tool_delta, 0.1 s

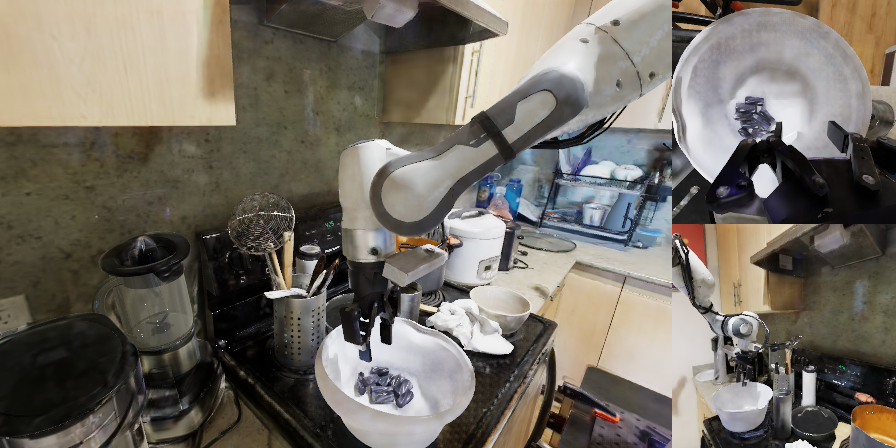R 81 381 491, 13 98 -13, -65 -1 -76, 55. Camera 548, 1 31 95, 100 -3 0

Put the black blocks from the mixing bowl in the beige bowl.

R509450514502499515499
